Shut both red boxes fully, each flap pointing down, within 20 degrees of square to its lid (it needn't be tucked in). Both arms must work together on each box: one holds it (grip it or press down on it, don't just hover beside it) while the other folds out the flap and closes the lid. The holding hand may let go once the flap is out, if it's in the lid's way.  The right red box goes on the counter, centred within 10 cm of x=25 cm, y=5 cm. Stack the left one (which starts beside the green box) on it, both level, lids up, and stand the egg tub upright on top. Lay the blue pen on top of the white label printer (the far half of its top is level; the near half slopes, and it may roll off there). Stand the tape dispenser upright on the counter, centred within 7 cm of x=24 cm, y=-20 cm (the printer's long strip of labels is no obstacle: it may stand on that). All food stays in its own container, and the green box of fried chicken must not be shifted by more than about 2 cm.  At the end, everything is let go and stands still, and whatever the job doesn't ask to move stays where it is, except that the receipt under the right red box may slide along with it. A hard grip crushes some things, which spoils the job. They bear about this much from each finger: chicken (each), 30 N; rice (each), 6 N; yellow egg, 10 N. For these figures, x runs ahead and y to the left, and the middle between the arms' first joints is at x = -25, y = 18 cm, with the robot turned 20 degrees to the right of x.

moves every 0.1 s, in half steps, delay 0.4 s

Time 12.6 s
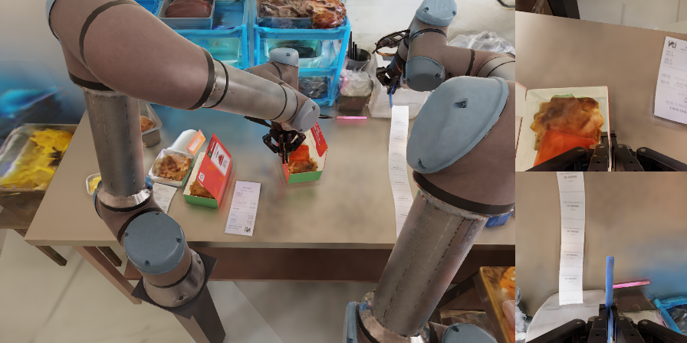C553 R603661456505594534401500514007 L524697413505595468401499484004

R576504685 L527536515
R566512670 L516536509
R551514635 L511528507
R540514607 L508518503
R528512569 L507510502
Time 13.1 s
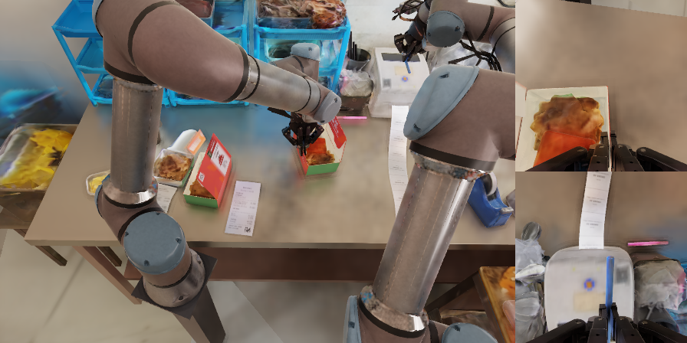C553 R618654485502594534400500506007 L537700421505595468401499484004

R518510542 L504506500
R512510521 L504502500
R506508511
R506508504
R503508503
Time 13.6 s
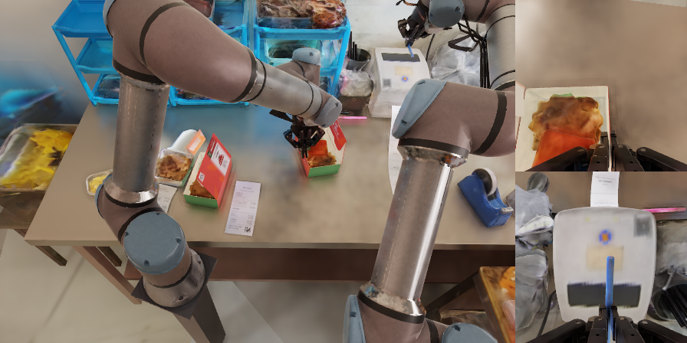C553 R625654505502594534400500505007 L538704422505595468401500483004

R503506503
R503506501
hold
hold
hold
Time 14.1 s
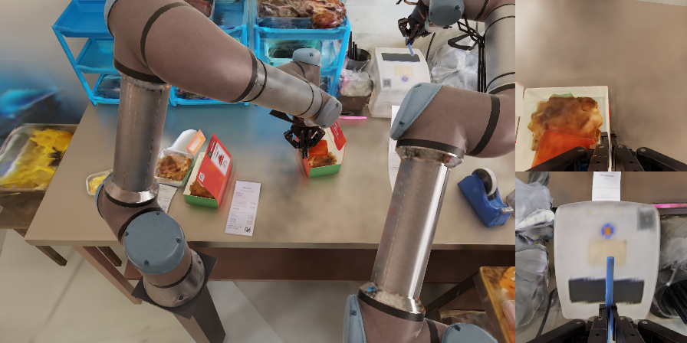C553 R626655506502594534400500505007 L539704422505595468401500483004

hold
R498520511
R496538523
R495552532
R494560534
R493556528
R495552521
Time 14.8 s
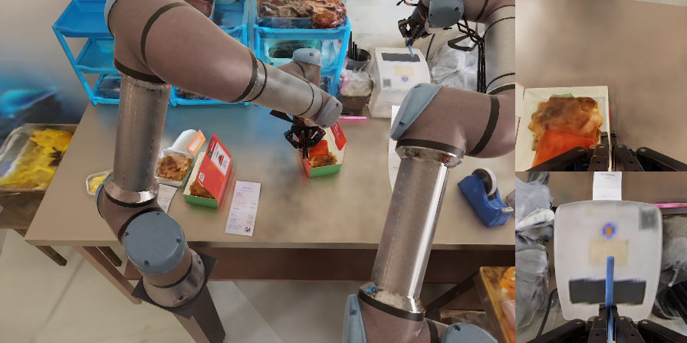C553 R627656507502594534400500505006 L539704422505595468401500483004

R495546515
R497542508
R495530504
R496522501
R496512501
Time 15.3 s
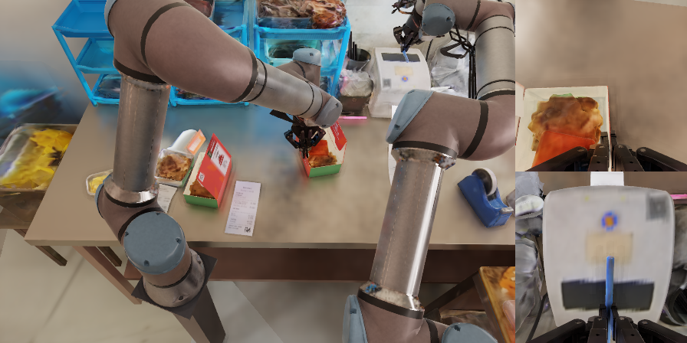C553 R627665511502594534400500505006 L539704422505595468401500483004

R496506501
R496502501
R496502501
hold
hold
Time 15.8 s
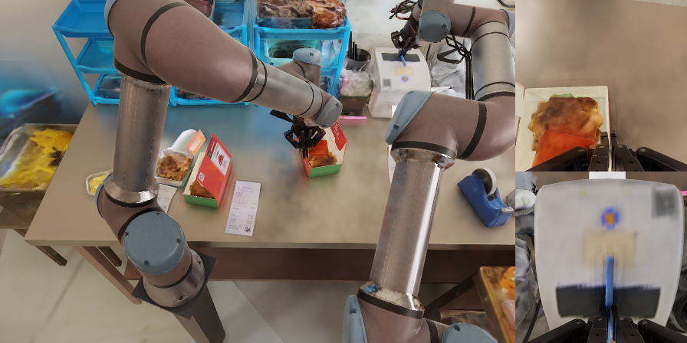C553 R627669512502594534400500505006 L539704422505595468401500483004

hold
hold
hold
hold
hold
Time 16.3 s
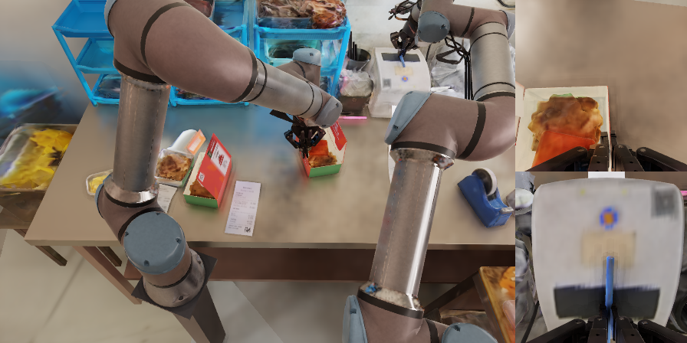C553 R626669512502594534400500505006 L539704422505595468401500483004

hold
R502500499501500502515
R502498499501500502515
R502498499501500502515
R502498499500500500515
R503460490500500500509
R500424483
R490400440506498500500
R480384401513496500500
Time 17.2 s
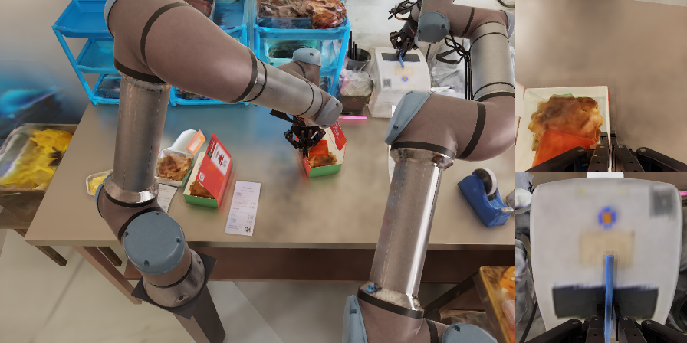C553 R626669512501594534400500505017 L539704422505595468401500483004

R465406355519494499500
R452432321523492500500
R443456297528490500500
R438472284530488499500
R434486279530488499500
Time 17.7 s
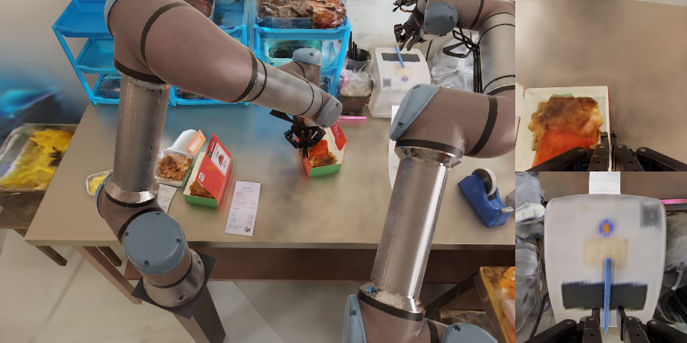C553 R625659506501593536400499504022 L539704422505595468401500483004

R429496277532488501500
R422512282532488501500
R417522285532486501500
R411538292533486503500
R406552296535486502500
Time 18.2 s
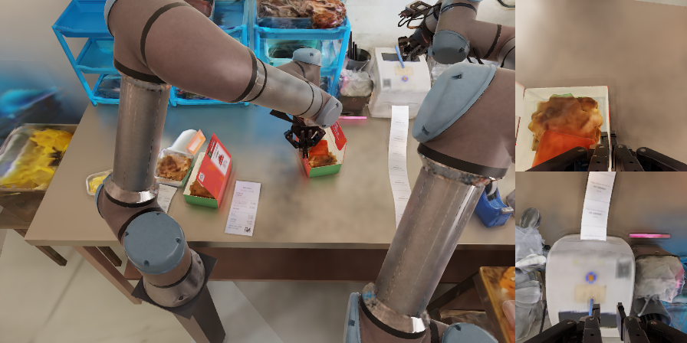C553 R617652478499588548400499499022 L539704422505595468401500483004

R401564304536486504500
R398572308536486504500
R395578311536484504500
R393580314536484504500
R389584324533486503500
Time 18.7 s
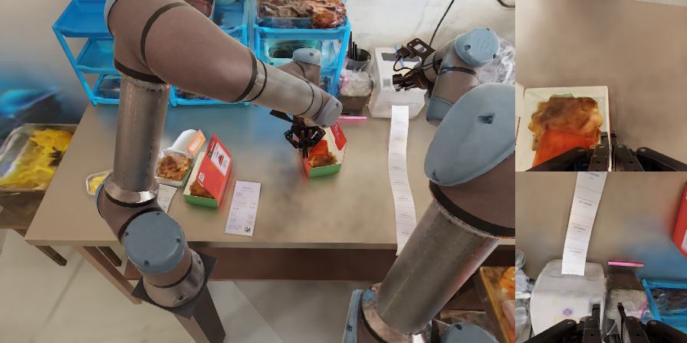C553 R605656446494578562400499492021 L539704422505595468401500483004

R385586336531486503500
R377590367524490502500
R372598394518492502500
R370596427511494502500
R375594453507496502500
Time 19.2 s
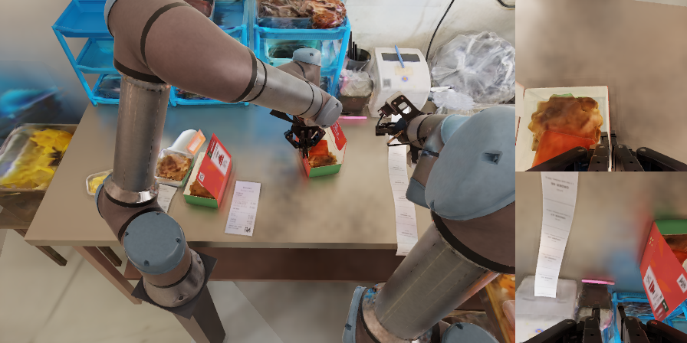C553 R589668418487565575401499484021 L539704422505595468401500483004

R395578471
R414566481
R441546490
R464528494
R480516499
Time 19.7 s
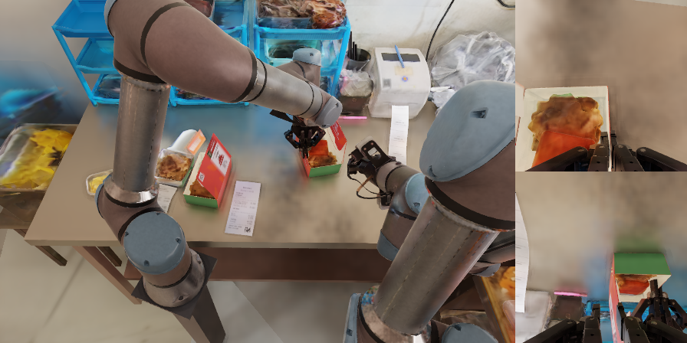C553 R571682403483557580402500480021 L539704422505595468401500483004

R489508500
R494504500
R496502501
hold
hold
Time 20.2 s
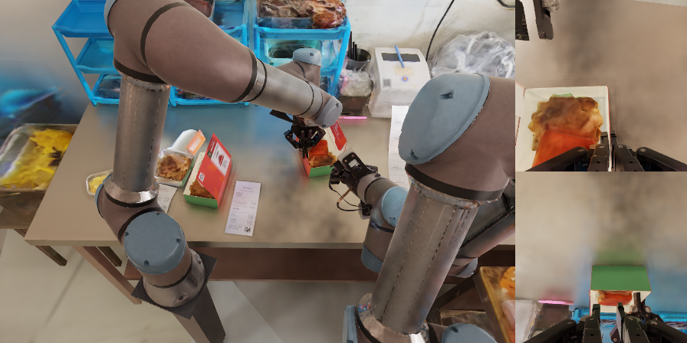C553 R562689402483557580402500479021 L539704422505595468401500483004

hold
hold
hold
R501514525498500501478
R499528549497502499478
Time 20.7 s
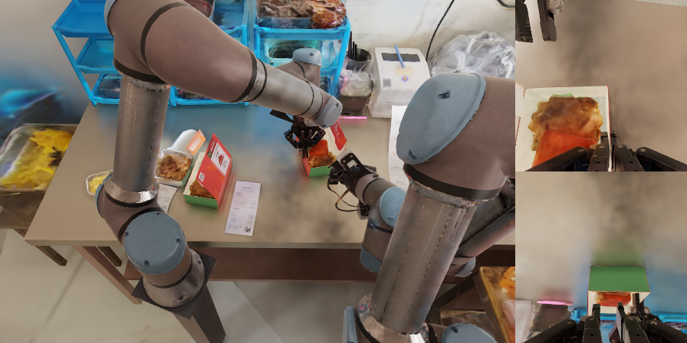C553 R562689402483557580402500479021 L539704422505595468401500483004

R496530570497502499478
R494528579
R493512573500500500490
R494498564
R495480544
R498464529
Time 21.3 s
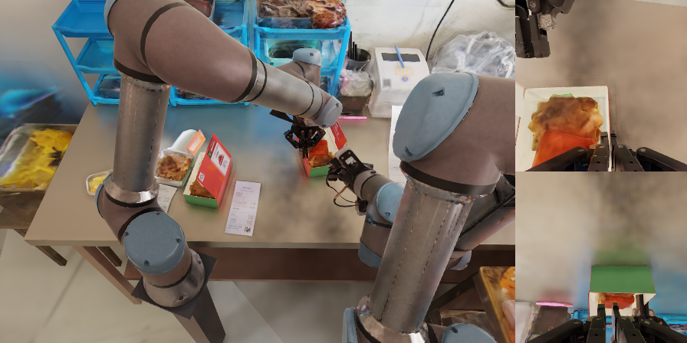C553 R562691407483557580402500480005 L539704422505595468401500483004

R497450516
R498440507
R494438502
R492436501
R492442497
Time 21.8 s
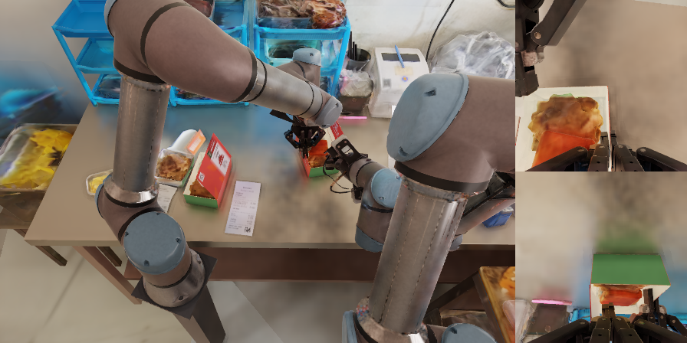C553 R561691415483558580402500480000 L539704422505595468401500483004

R493448492
R497458486
R501466480
R507464461
R512456446
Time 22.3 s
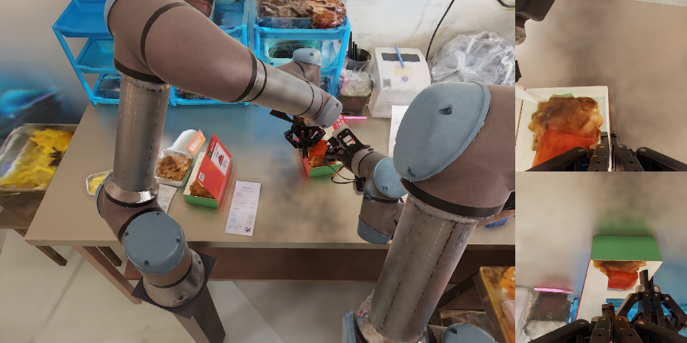C553 R560682416483558580402500480000 L539704422505595468401500483004

R541456450
R568460459
R593466475
R611472488
R603478495
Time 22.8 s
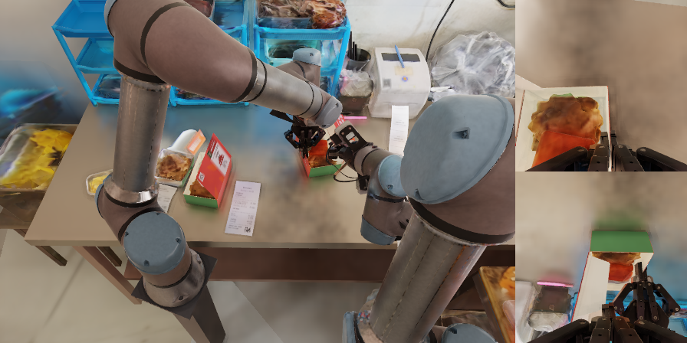C553 R560676412483557580402500480000 L539704422505595468401500483004

R594484499
R566488499
R542492499
R523496498
R510498498
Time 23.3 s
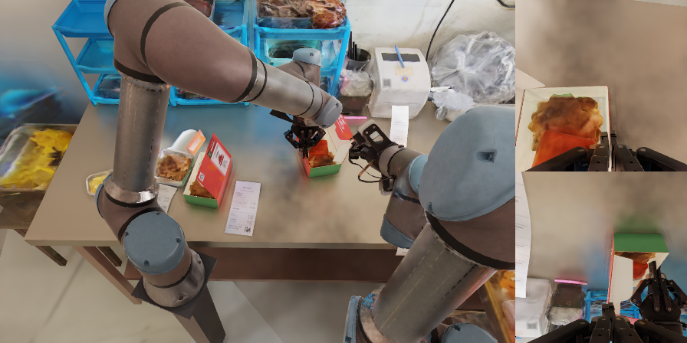C553 R573671408483558580402500480000 L539704422505595468401500483004

R506498498
hold
hold
hold
hold
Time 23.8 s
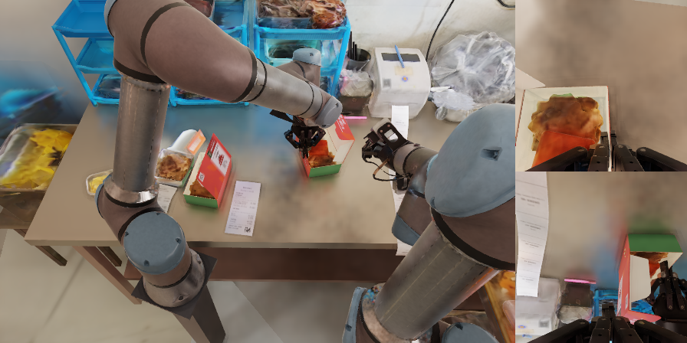C553 R580670408483557580402500480000 L539704422505595468401500483004

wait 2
R493514520 L500498500500498500514
R486526542 L500498500500498500510
R480540561 L497464499500498500510
R478548572 L497428499500500500510
R461542566 L465390492500500500506
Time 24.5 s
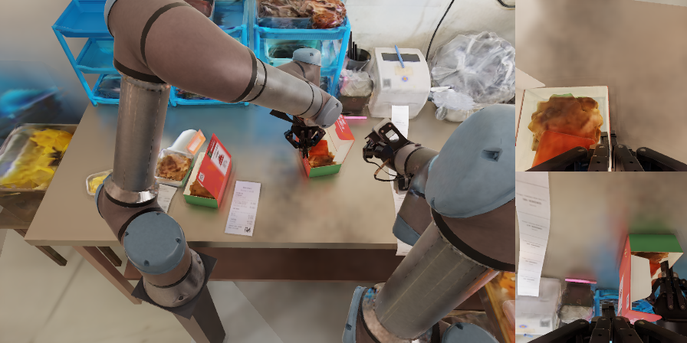C553 R580670408483557580402500480000 L539704422505595468401500483004

R446536557 L434364489
R422524532 L394354480
R404516513 L364354474
R393520495 L339370464501506502500
R387526485 L322384458501512502500
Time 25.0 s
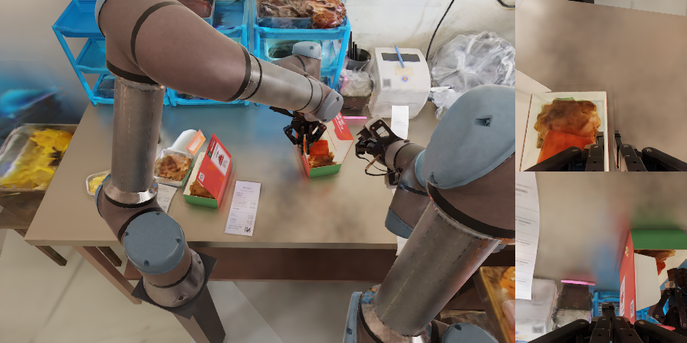C553 R577675416483557580402500480000 L538697422505595468401500483013

R392544481 L310408450501518502500
R399560481 L301428443500524500500
R415572485 L295444438500528500500
R431578487 L292454435500532500500
R452574490 L289458434498532501500
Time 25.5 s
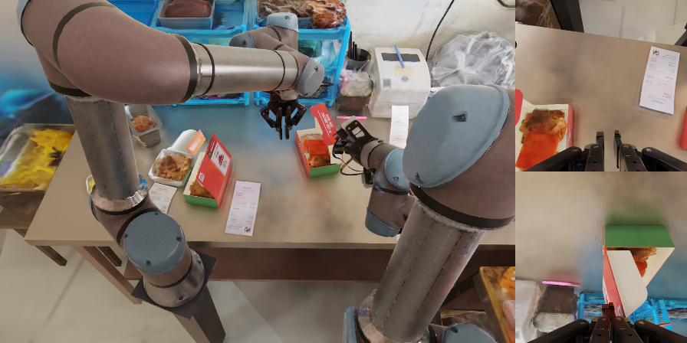C553 R563679418483557580402500480000 L518676418505595468401500485013

R465570492 L289460432498534501500
R477560496 L289464432498534501500
R484554497 L289466432498534501500
R489540500 L313512440500530500500
R494526500 L339558447500526500500
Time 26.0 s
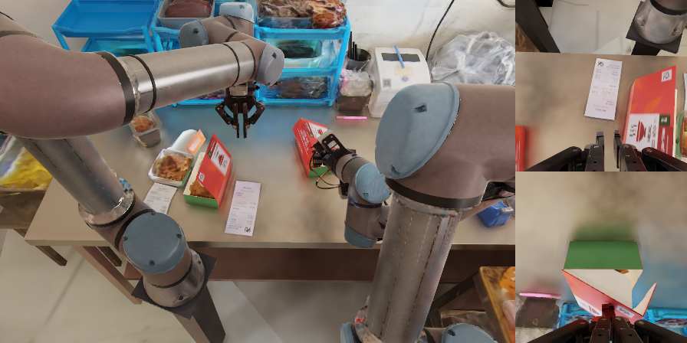C553 R551689415483557580402500480000 L487667409500595468400500499013

R496516500 L387596461500518500500
R498508501 L429620476500512500500
R500504500 L460612485500506500500
L480598493
L490568495
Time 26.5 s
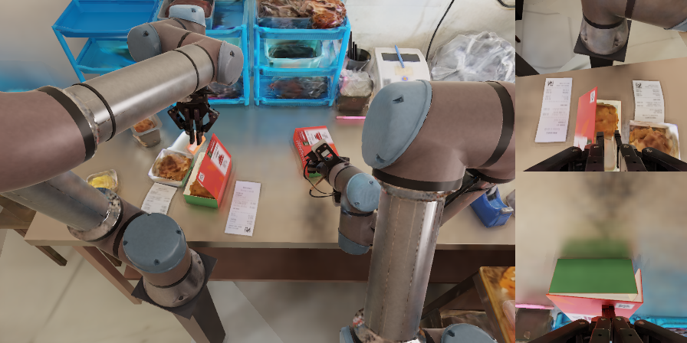C553 R549696415483557580402500480000 L458666400495595468401500515013

L493542498
L496524500
L497512499
L497506499
L497504499
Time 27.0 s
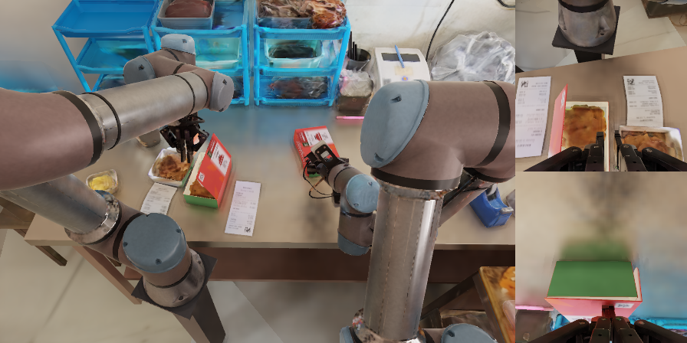C553 R549697415483557580402500480000 L451681398494595468402500518013

hold
hold
hold
hold
hold
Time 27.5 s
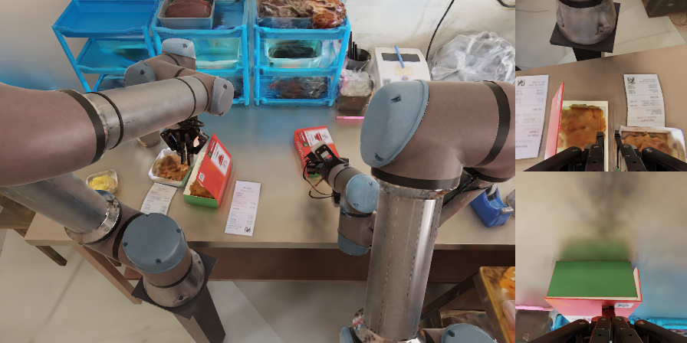C553 R549697415483557580402500480000 L451683398494595468402500519013

R504478494 L521484499
R508454488 L541470495
R524434467 L554466495
R540422447 L562464494500498500500
R554420428 L559472493
R564420414 L555478492
R564426414 L548484492
R562432415 L545488494
R550444430 L528494496
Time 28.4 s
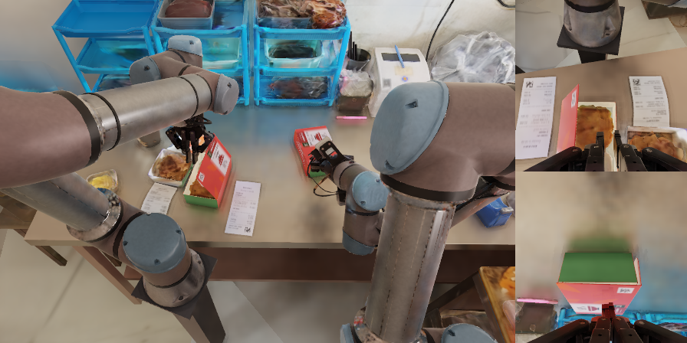C553 R551690412483557580402500480000 L456680397494595468402500519013

R542456441 L513498500
R528470460 L480506503
R516482475 L452514509
R508490486 L434532512
R503496492 L426548513
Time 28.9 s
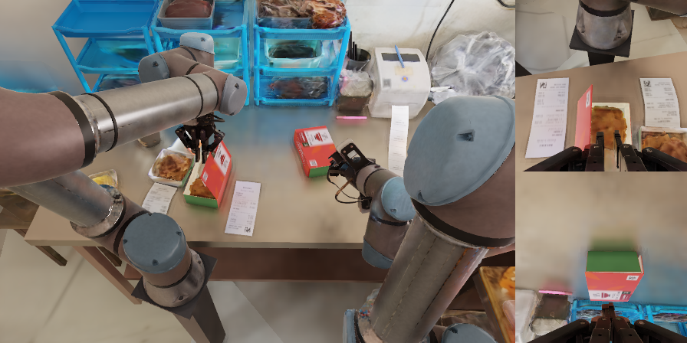C553 R561679400483557580402500480000 L462678396493594468402499518013

R501498497 L436554511
L448554509
L464540507
L478526504
L488514502
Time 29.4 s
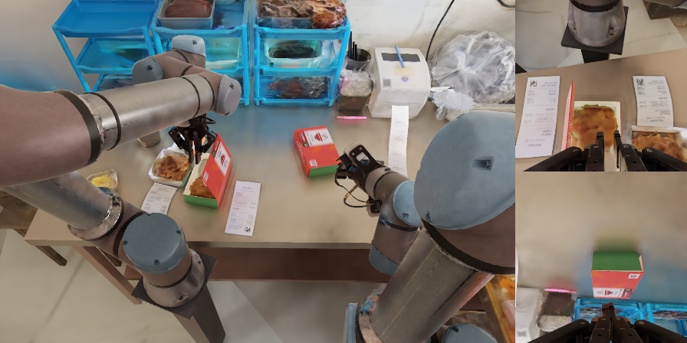C553 R563676396483557580402500480000 L456681397494595468402500518013

L494508500
L498504501
hold
hold
hold
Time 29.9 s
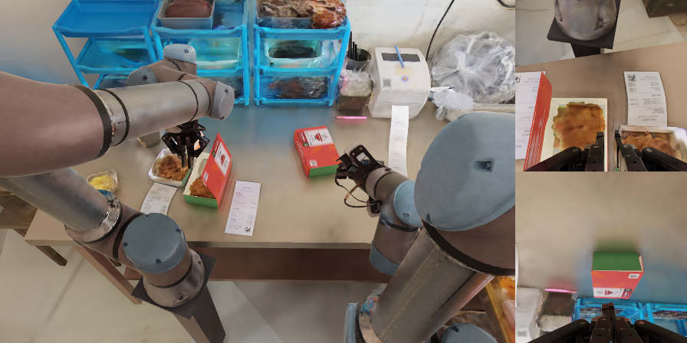C553 R563676396483557580402500480000 L451687398494595468402500518013

hold
L502526499
L503554501500502500500
L503570501
L502574499
L502570499
L500564500
L500558500
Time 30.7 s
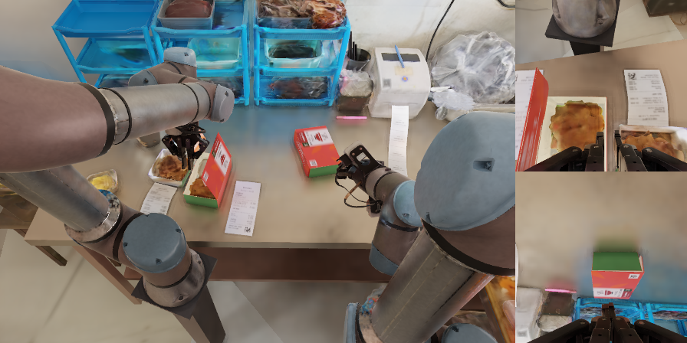C553 R563676396483557580402500480000 L450690399494595468402500518013

L500556500
L500540500
L500528500
L499516498
L499508498
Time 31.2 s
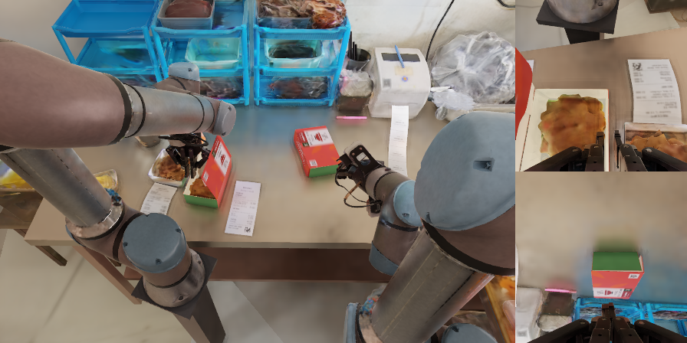C553 R563676396483557580402500480000 L451700399494595468402500519013

L499504498
hold
hold
L499500498
L499496498
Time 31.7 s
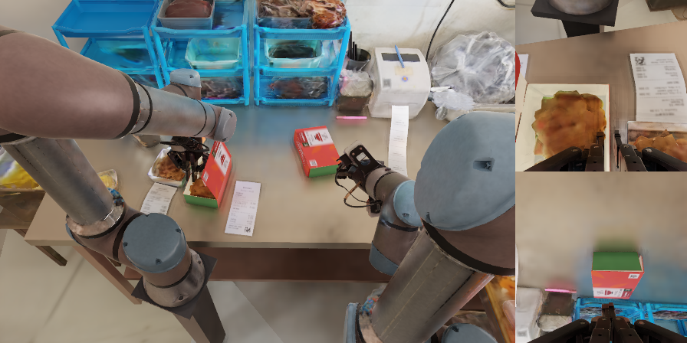C553 R563676396483557580402500480000 L451704399494595468402500519013

hold
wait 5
L501498502500500500486
L501498502500500500486
L501498502500500500486
hold
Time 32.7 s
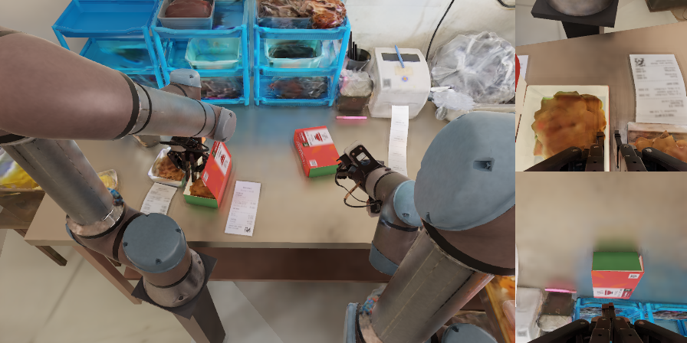C553 R563676396483557580402500480000 L450704398494594468402500519013

L501498502500500500493
hold
L501472502
L503446501
L524422508
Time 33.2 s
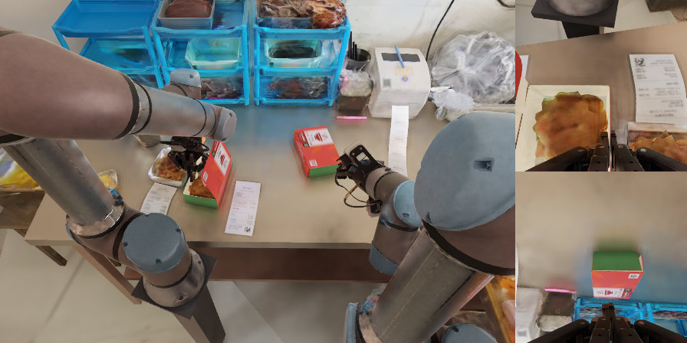C553 R563676396483557580402500480000 L451704398494594468402500519004

L548406514
L590408524
L628414533
L654426540
L673438544500496500496
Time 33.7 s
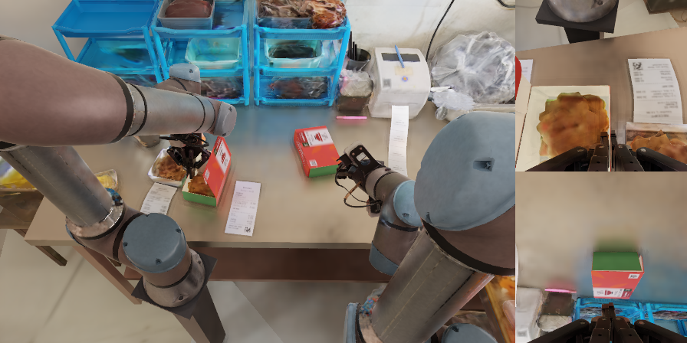C553 R563676396483557580402500480000 L451699399493594468402499519004

L684454546500488500496
L689468548500482500496
L694482549500474500496
L694490549499470498496
L696496550499468498496
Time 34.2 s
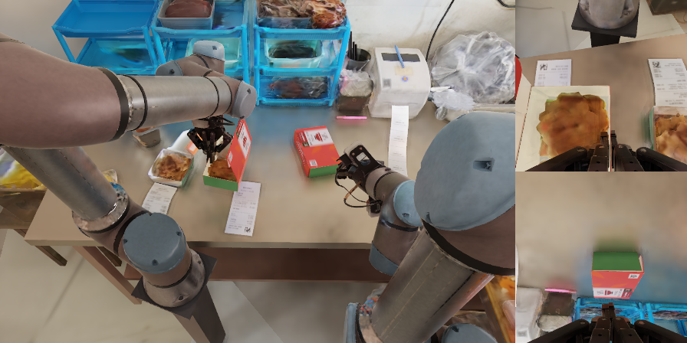C553 R563676396483557580402500480000 L469686404493594468402499518004

L696498550499466498496
L696500550499466498496
L696500550500466500496
L687500547500468500496
L677500544500470500496
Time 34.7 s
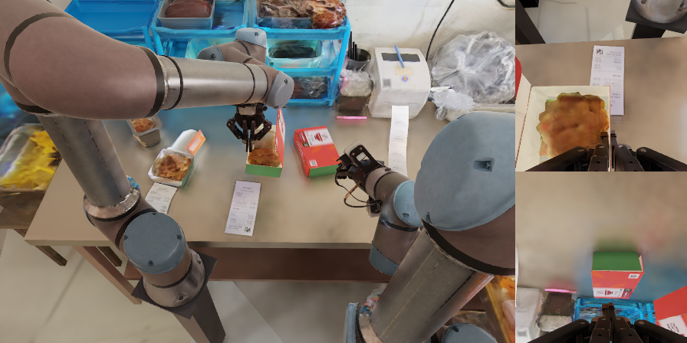C553 R563676396483557580402500480000 L498683412497594467400499506004

L646508537500474500496
L618516528499480498496
L580526519499486498496
L552534513499492498496
L530538506
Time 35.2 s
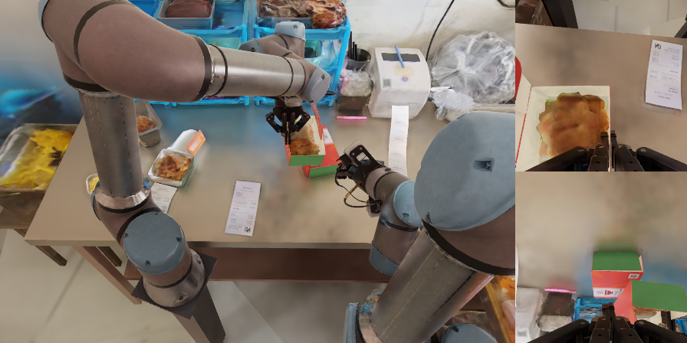C553 R563676396483557580402500480000 L526683419503594467401499488004

L516540503
L509530501
L504522499
L503512497
L501508497
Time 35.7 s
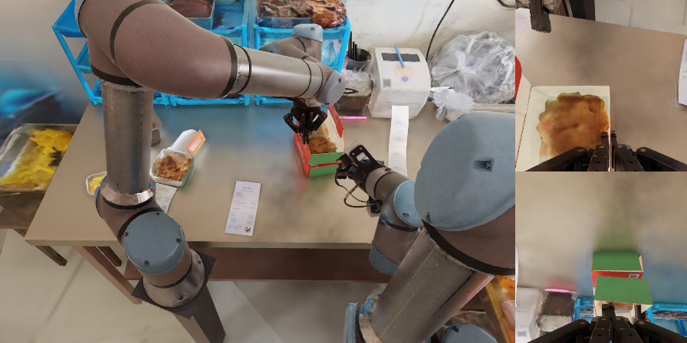C553 R563676396483557580402500480000 L538687423506594468402499481004

L501504497
hold
hold
hold
hold
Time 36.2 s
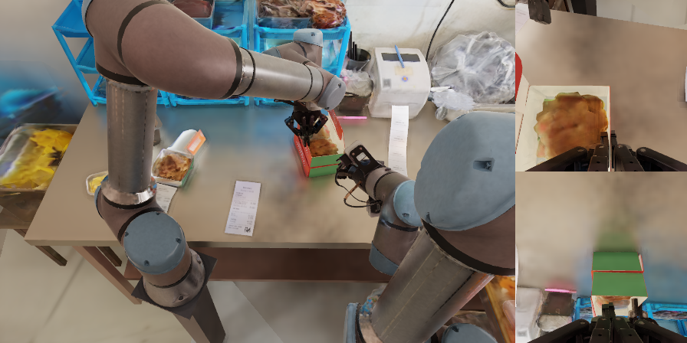C553 R563676396483557580402500480000 L539690423506594468402500481004

R495510526
R488520554
R483526579499502498500
R478530596
R480526595
R481520592
R491504574
R500490558
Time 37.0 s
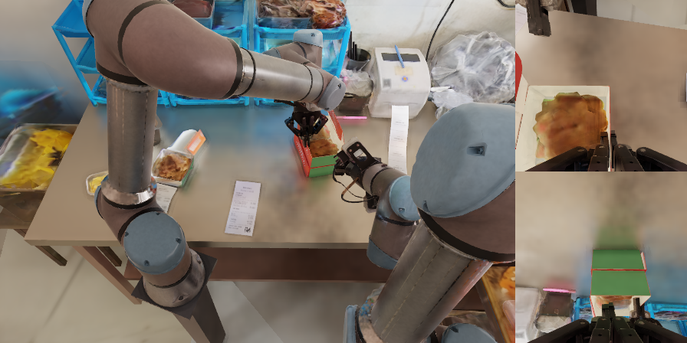C553 R562678401483557580402500480000 L539691423506594468402500481004

R503472537
R504458522
R500446513
R498442505
R493440503
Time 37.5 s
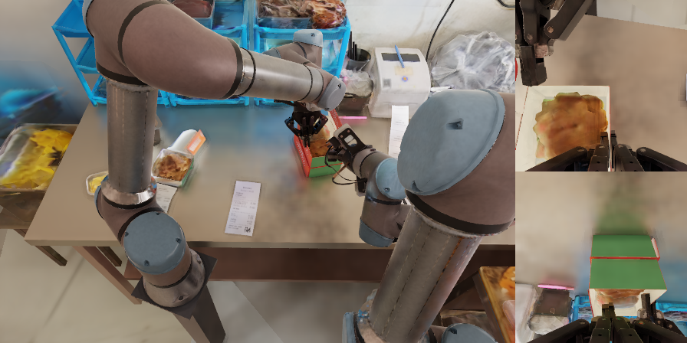C553 R560679413484558580402500480000 L539691423506594468402500481004

R487440500
R487446494
R488454492
R494462485
R499468479
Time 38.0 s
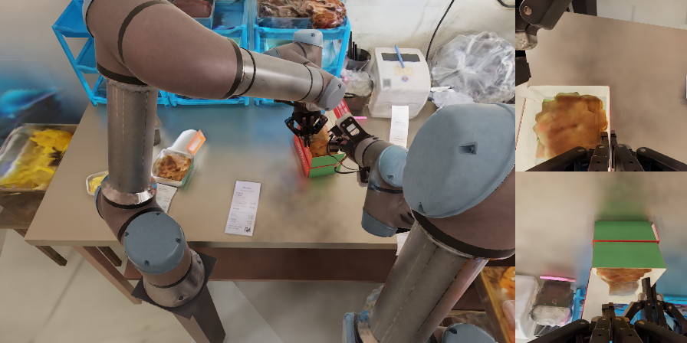C553 R560672415484558580402500480000 L539691423506594468402500481004

R506464464
R512460446
R542460452
R569462461
R592468478
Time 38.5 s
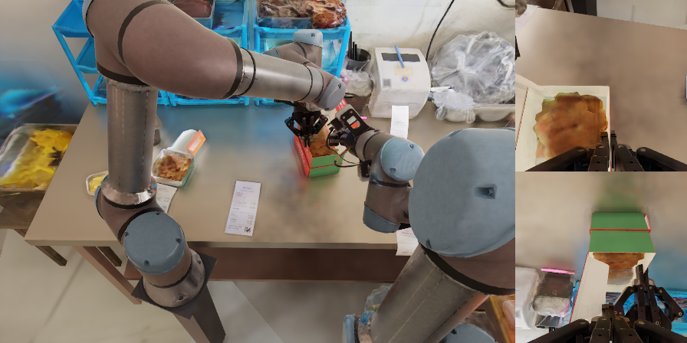C553 R559665414484558580402500480000 L539691423506594468402500481004

R609472489
R601478496
R589482498
R564488499
R540494500
